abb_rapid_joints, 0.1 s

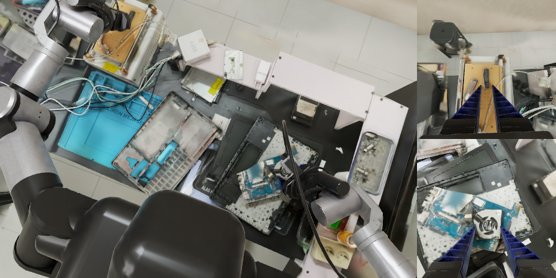R joints -33 -84 59 -118 -72 38 -107, 296 -257 74, 21 37 -91, 87 -49 1, 59. L joints -49 61 -33 -63 65 55 82, 572 416 163, 56 -1 -83, -1 -100 0, 26. Camera 180 -25 1123, 12 5 -99, 35 -94 0
T_ROB_R: MoveAbsJ [-32.8,-84.3,59.2,-117.8,-71.8,37.7,-106.9], vmax, fine, tool0;
T_ROB_R: g_MoveTo 59.2;
T_ROB_L: MoveAbsJ [-49.1,61.2,-32.7,-63.4,65.5,55.0,81.9], vmax, fine, tool0;
T_ROB_L: g_MoveTo 25.9;

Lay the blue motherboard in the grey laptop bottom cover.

T_ROB_R: MoveAbsJ [-32.8,-84.2,59.1,-118.0,-71.6,37.7,-106.5], vmax, fine, tool0;
T_ROB_R: g_MoveTo 39.7;
T_ROB_L: g_MoveTo 26.0;
